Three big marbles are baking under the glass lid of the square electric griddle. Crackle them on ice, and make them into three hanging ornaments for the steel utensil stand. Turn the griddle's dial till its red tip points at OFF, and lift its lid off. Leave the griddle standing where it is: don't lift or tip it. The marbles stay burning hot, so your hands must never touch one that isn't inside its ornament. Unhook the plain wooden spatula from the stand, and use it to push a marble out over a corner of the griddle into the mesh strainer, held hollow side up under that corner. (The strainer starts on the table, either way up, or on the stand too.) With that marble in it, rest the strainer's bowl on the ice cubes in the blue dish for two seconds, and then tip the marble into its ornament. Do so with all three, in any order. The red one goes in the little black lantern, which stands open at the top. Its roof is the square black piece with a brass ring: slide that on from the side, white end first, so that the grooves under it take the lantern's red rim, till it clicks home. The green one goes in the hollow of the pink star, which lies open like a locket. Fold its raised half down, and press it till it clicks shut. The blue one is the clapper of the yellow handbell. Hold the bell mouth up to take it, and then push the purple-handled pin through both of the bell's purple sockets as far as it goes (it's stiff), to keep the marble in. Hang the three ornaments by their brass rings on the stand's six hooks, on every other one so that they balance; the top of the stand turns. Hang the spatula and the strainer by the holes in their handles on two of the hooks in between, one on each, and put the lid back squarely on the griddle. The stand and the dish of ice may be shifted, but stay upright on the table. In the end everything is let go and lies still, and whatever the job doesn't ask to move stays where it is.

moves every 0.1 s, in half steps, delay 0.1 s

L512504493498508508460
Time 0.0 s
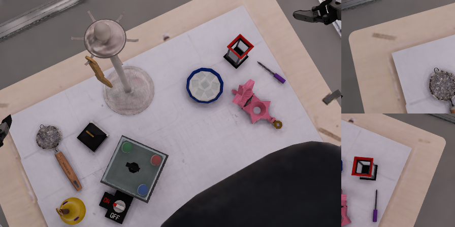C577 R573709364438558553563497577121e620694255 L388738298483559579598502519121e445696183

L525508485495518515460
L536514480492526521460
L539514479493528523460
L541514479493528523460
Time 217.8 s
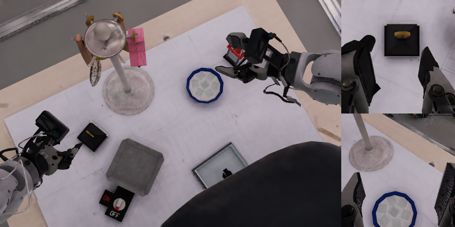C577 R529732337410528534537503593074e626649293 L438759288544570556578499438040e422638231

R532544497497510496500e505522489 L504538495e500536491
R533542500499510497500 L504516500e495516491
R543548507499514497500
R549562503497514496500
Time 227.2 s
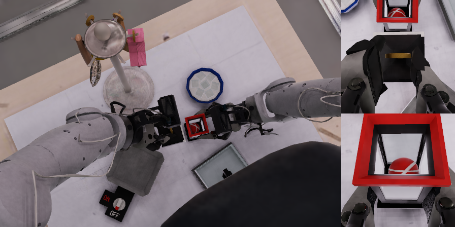C577 R514778299411539477475500597046e593680293 L500755294568571517526499403023e442641246

R498512495
R500506496
R500504496
R502504496
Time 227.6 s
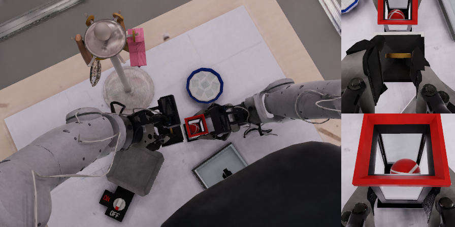C577 R514779299410538477475499597046e592681292 L500755294568571517526499403023e442641246

R502506496
R502506496
R502504496
R502504496
R500506496
R502506496
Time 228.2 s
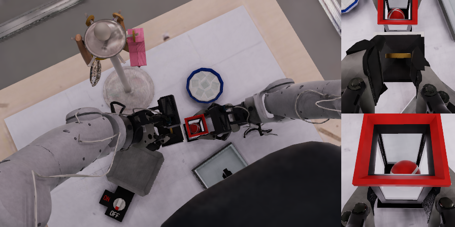C577 R514779299410538477475500597046e592681292 L500755294568571517526499403023e442641246

R502504496
R502504496
R502506496
R502506496
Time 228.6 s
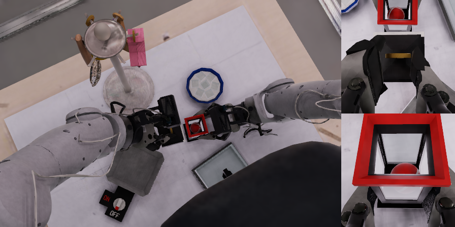C577 R514779299410538477475500597046e592681292 L500755294568571517526499403023e442641246

R502504496
R502504496
R502506496
R502506496 L505502503503502499490
R502504496 L511504505
R502504496 L514506507503504499490
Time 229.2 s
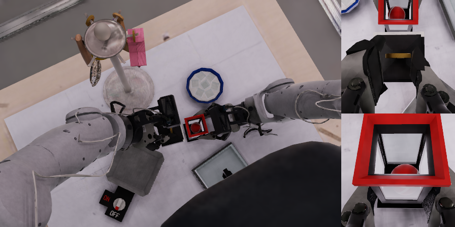C577 R514779299410538477475500597046e592681292 L500755295568571518525500403023e442641246

R502506496 L517502506
R502506496 L516500503
R502504496 L514500502
R502504496 L514500502
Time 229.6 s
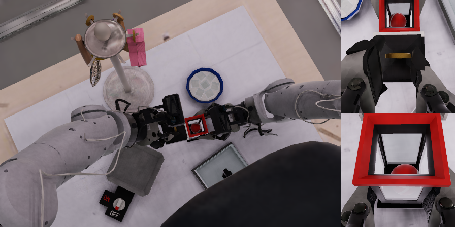C577 R514779299410538477475500597046e592681292 L503755296568571517523501403023e444642247

R502506496 L516500503
R502506496 L516500503
R502504496 L516500503
R502504496 L515500505
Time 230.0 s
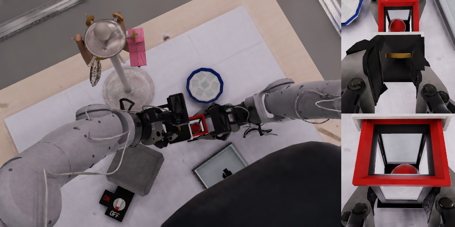C577 R514779299410538477475500597046e592681292 L506755296568571517523501403023e445643247

R502506496 L515500505
R502506496 L516500503
R502504496 L516500503
R502504496 L514500502
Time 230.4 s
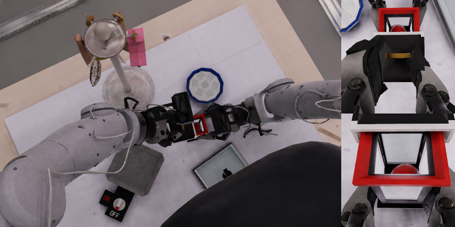C577 R514779299410538477475500597046e592681292 L508755297568571517523501403023e447643248

R502506496 L514500504
R502506496 L515500505
R502504496 L516500503
R502504496 L516500503
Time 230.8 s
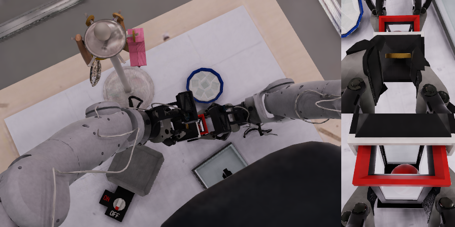C577 R514779299410538477475500597046e592681292 L511755298568571517523501403023e448644248

R502506496 L516500503
R502506496 L514500504
R502504496 L514500504
R502504496 L516500503
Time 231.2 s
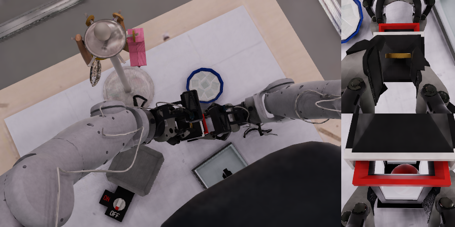C577 R514779299410538477475500597046e592681292 L513755298568571517523501403023e449644249

R502506496 L516500503e499508497
R502506496 L516500503e499508497
R502504496 L515500505
R502504496 L514500502
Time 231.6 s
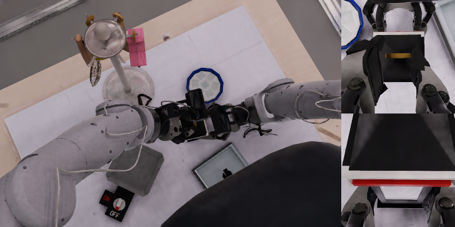C577 R514779299410538477475500597046e592681292 L516756299568571517523501403023e449645249

R502506496 L516498503
R502506496 L516500503
R502504496 L516500503
R501504494 L513498502
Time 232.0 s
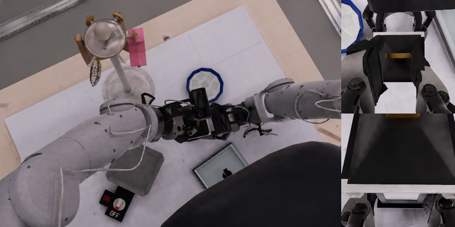C577 R514779299410538477475499597046e592681292 L517756300568571517523501403023e450646249

R501506494 L511498501
R501506494 L509498500
R501506494 L509498500
R501506494 L509498500
R501504494 L509498500
R501506494 L509498500
R501506494 L509498500
R501506494501498498529 L509498500
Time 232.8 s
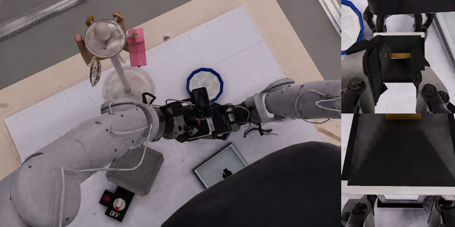C577 R514779299410538477475499597046e592681292 L517756300568571517523501403023e451646249

R501506494501498498529 L509498500
R498502495498498499522 L504500500
R497502496498500499506
hold
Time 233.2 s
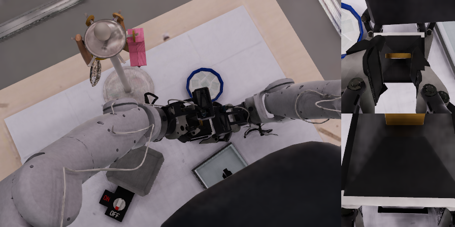C577 R514779298411539476474500597074e592681292 L519755300568571517523501403023e451646249

hold
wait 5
R518492504
R536484508
R548482516
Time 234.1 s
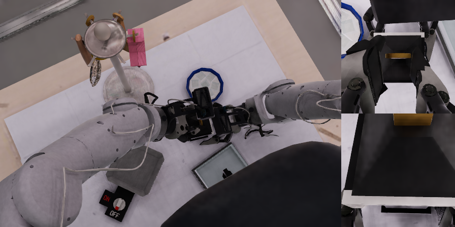C577 R517778298411538476474501597074e594680293 L519755300569571517523501403023e451646249

R543484516
R533486514
R520490509
R517492506
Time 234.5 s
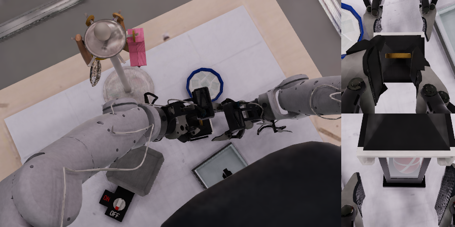C577 R523776300411539476475500597074e598677294 L519755300569571517523501403023e451646249

R517492506
R519492507
R517492506
R517492506
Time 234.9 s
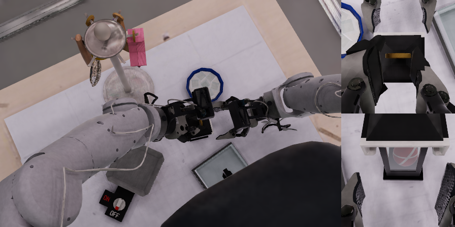C577 R526774301411539476475500597074e600676294 L519755300569571517523501403023e451646249

R517494506
R517494506
R512496503
R505498503
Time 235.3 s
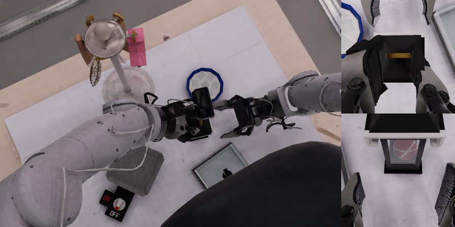C577 R528773302411539477475500597074e602675295 L519755300569571517523501403023e451646249

hold
hold
R507488499502494492485 L500476500
R513476495502490486485 L500452500
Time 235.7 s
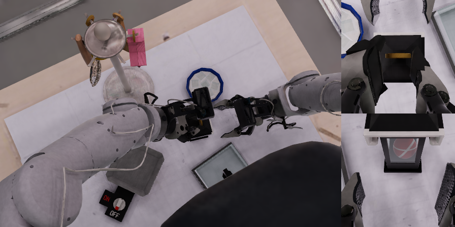C577 R529773301412541475473501596070e604672296 L519755299568571517523500403023e450643249

R523464489505486480490 L500428504500494500490
R531464477507482477500 L497422505498490499490
R531466466506484478500 L485422504497488496490e453444482
R527472462507486481500 L473426505499484497490e446450474
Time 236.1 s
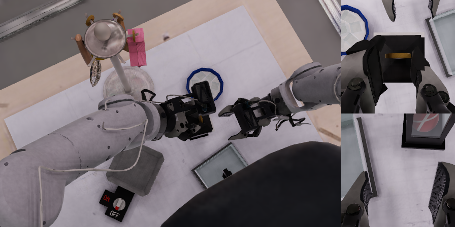C577 R534768296423555467462502593060e610661299 L517741299567572520529499404023e445633248

R527476457506488483500 L469432505499480497490
R526478455507488486500e545466488 L468434498497482496490
R526480450509488485500e546470482 L458438496496482498490
R524480449509488485500 L455440497498482499490
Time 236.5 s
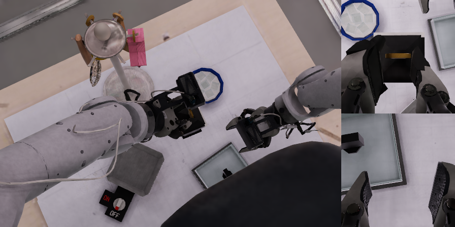C577 R540765286435567464454503588060e617653298 L509729299564572527542497410023e435624242

R516478452510488487500 L454440494501484498490
R515482454511488485500 L451442490499484497490e451462450
R511484454511490485500 L449448491498482499490e451468448
R501492465510490487500 L451446492500482500490
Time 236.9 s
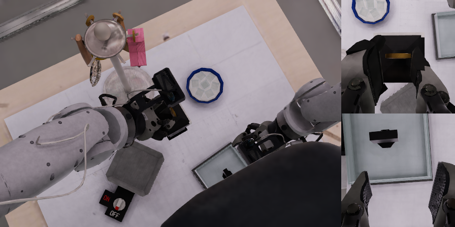C577 R544762276447577465446502584060e622649296 L498719298560572535554496416023e426615234

R493502472510490489500 L451444492500482500490
R491508478511492490500e491508505 L448448493500482500490
R492504483507496494500e497508501 L445452494500482500490
R495500491 L443452493500482500490
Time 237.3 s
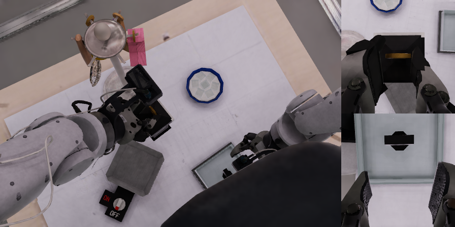C577 R543763272454582468442500582060e622649297 L488709296555572542564495423023e419609223

L444452496500482500490e468482436
L444452502500480500490e470488437
L446448507503480499490
L448446511504482500490
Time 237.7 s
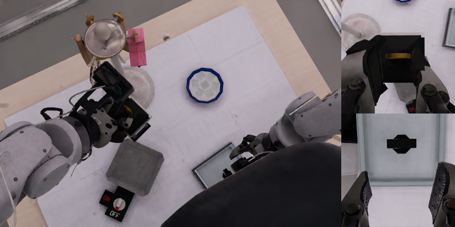C577 R543763271454582468442500582060e622649297 L476700296549573549574495433023e414605212

L448452517504480502490
L454458522502480501490
L464462520502482501490
L469468519504486502490
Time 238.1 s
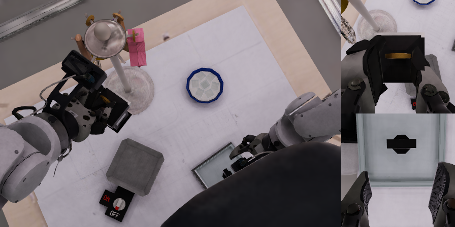C577 R543763271454583468442500582060e622649297 L466693300540573555583497444023e413602206

L485478513504494502490
L495484515503494499490
L497486521503492499490e498506504
L498486523502492501490
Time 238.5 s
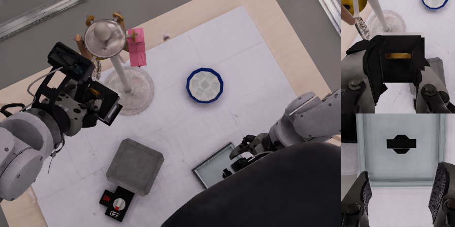C577 R543763272454583468442500582060e622649297 L463690303536572559586498449023e413601204

L500490518502494501490
L499490515502494501490
L499490515503494499490
L499490515503494499490
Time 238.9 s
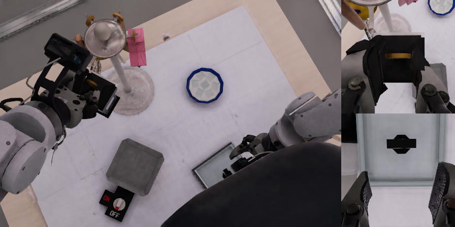C577 R543763272454583468442500582060e622649297 L462688306533572561589499454023e413601205

L499490515
L502492510
L504496506
L504498502
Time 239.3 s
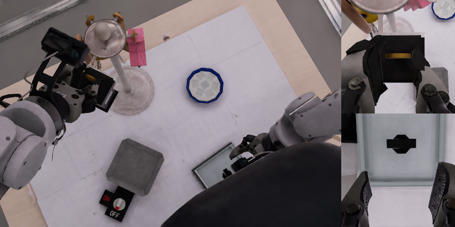C577 R543763272454583468442500582060e622649297 L462687308532572562589499455023e413601206

L504498502
L504496502
L504496502
L504496502
L504496502
L504496502
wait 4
L485502513502498501490
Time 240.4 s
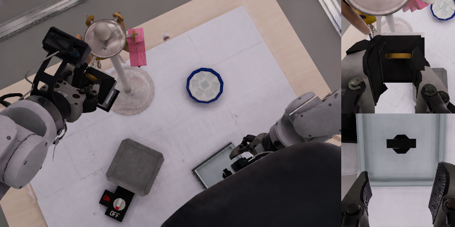C577 R543763272454583468442500582060e622649297 L462687308532571562589499455023e413601206

L472502522
L475502519
L492510516
L504516515
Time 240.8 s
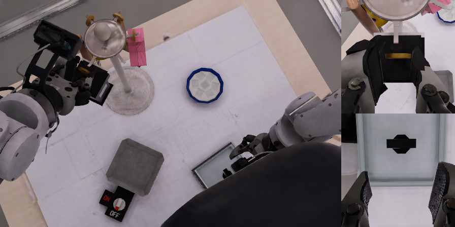C577 R543763272454583468442500582060e622649297 L459688311531571563590500456023e414602208

L507512514
L505510513
L505508513
L504508511
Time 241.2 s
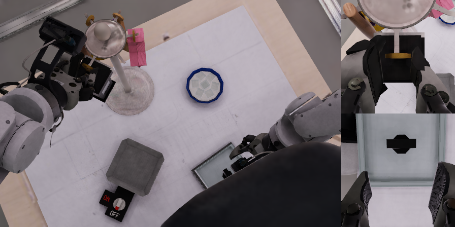C577 R543763272454583468442500582060e622649297 L460690314531571563590500456023e415603211

L504506511
L504508511
L506508512
L503506508
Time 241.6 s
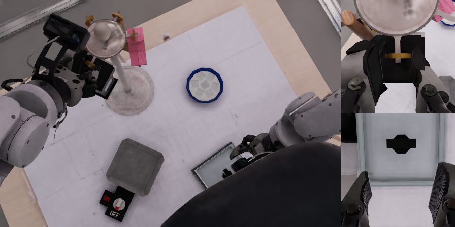C577 R543763272454583468442500582060e622649297 L461691316531571563590500456023e415604213

L500502504e496510500
Le493508497
hold
hold
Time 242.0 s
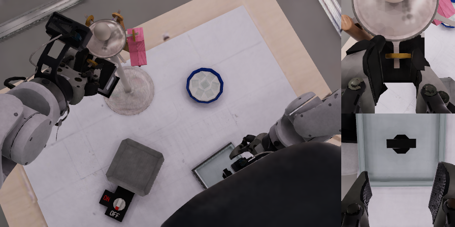C577 R543763272454583468442500582060e622649297 L462692316532571563590499455023e415605214

hold
L498504499
L498508499
L500510500
L500512500
L500508500
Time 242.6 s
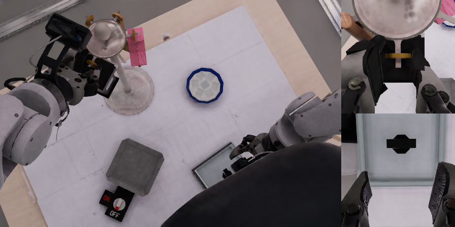C577 R543763272454583468442500582060e622649297 L461693317531571563590500456023e415605214

L500506500
L500500500
hold
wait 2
L500502500500500500514
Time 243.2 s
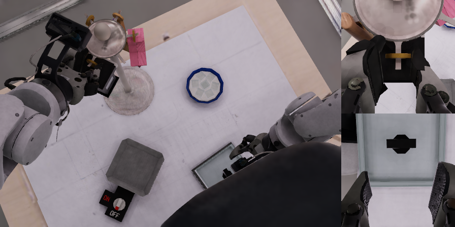C577 R543763272454583468442500582060e622649297 L461693317531571563590500456023e415606215

L500502500500500500514
L500502500500500500510
hold
hold
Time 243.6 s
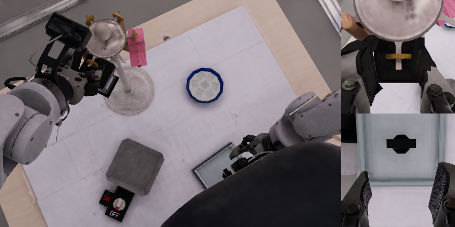C577 R543763272454583468442500582060e621649297 L461693317531571563590500456035e415606214

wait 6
R490514493 L492500481
R483530485 L483500465
R479536479 L479498459
R483532481 L483496465
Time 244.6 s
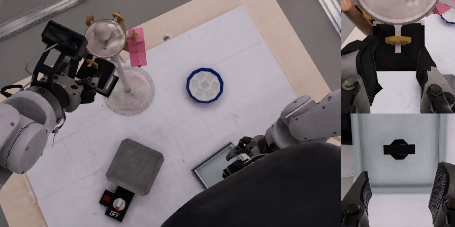C577 R540768270454583468443499582060e618652298 L458693312531571563590500456035e413605210

R485524484497498501500 L487498472
R492514489 L492498483
R493512492 L495498487
R492512494 L495496487
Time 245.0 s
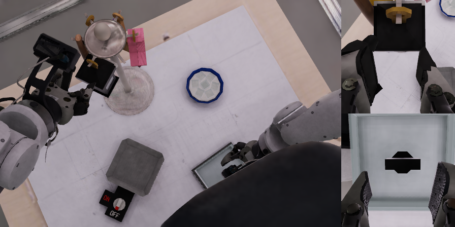C577 R538771268454582467442500581060e614656299 L457693308531571563590500456035e411605205

R490512493 L494498484
R492512494 L493498486
R493512492 L493498486
R493512492 L493496486e491508478
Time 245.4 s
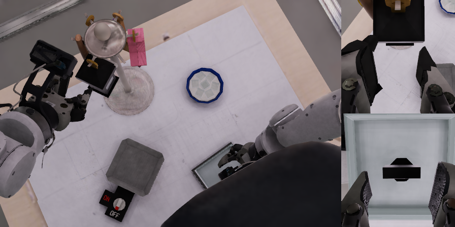C577 R536774267454582467442500581060e611657300 L455693305531571563590500456035e410605203

R494508495 L496498489e491510482
R497504496 L500498496
L504498497
hold
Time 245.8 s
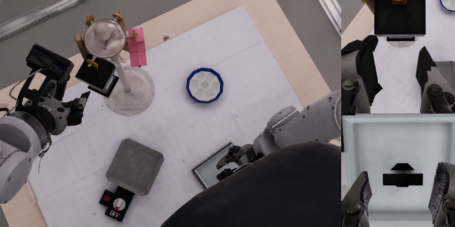C577 R536775266454582467442500581060e610659300 L454693303531571563590500456035e409606201

hold
hold
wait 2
R498500499500500500464
R500500500500500500464
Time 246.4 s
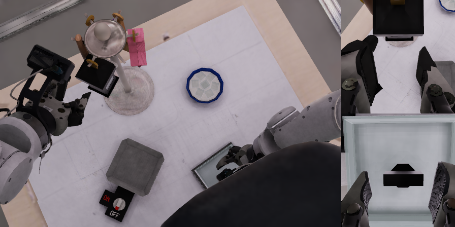C577 R536775266454582467442500581049e610659300 L455693303531571563590500456035e409606200

R500500500500500500475
R500500500500500500486
R500500500500500500486
R500500500500500500486
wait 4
R500474500
R502450501
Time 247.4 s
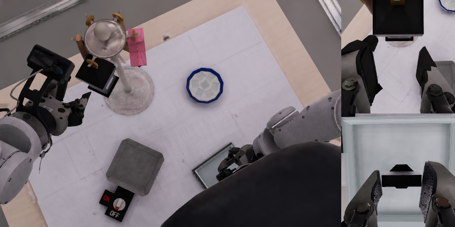C577 R536774266454583467442500581039e611657300 L455693303531571563590500456035e409606200

R490428506497498505490
R485422513495494511490
R463436527497490516490
R445454536497486516490e490494506
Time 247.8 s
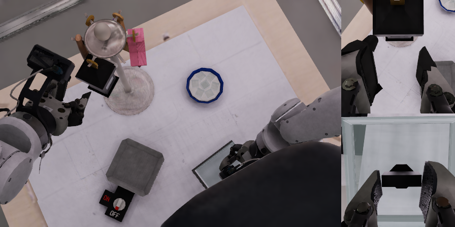C577 R534762267452579463439500579039e615652300 L455693303531571563590500456035e409606200

R436464541498484514490e474502512
R457478526499492511490
R455486516501492507490
R441488512501488507490
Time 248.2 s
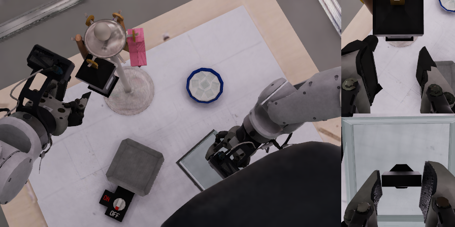C577 R525757273449575457432496574039e610652302 L455693303531571563590500456035e409606200

R419480517500484509490
R447486510499490506490
R446488506502490505490
R437490501501488503490
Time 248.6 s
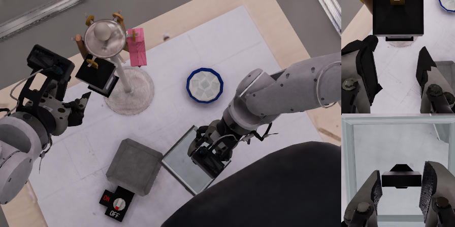C577 R514755275450573454427493568039e602653305 L455693303531571563590500456035e409606200

R418484501503486504490
R445486500501490503490e461512504
R447488495502490501490e460514501
R437492492504488497490
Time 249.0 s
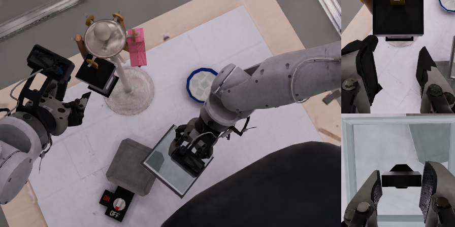C577 R502753275454574451422493562039e590655306 L455693303531571563590500456035e409606200

R419486488503486499490
R443486493502490501490
R445490494504490497490
R437494492505486494490
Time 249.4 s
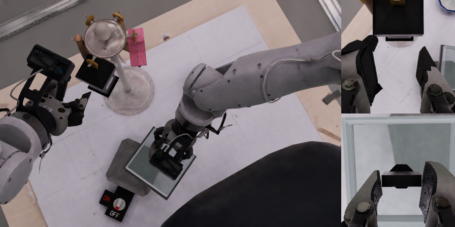C577 R491753274460576448417494555039e578656306 L455693303531571563590500456035e409606200

R421488489506484496490
R443490491504490497490
R457504493505490494490
R465514495505488489490
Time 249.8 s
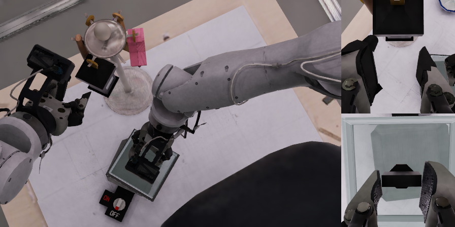C577 R480752272468579448412496548039e565657304 L455693303531571563590500456035e409606200

R464514492504488491490
R471512491503490495490
R482514496502494496490e456488486
R493514497e467484491
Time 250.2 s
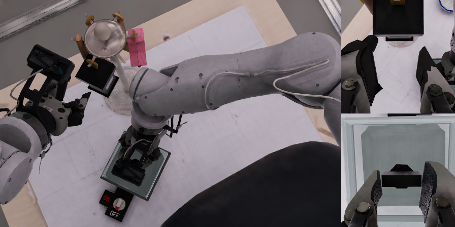C577 R475755271475581447409500542039e556658300 L455693303531571563590500456035e409606200

R498514504
R498512504
R497512501
R499514497
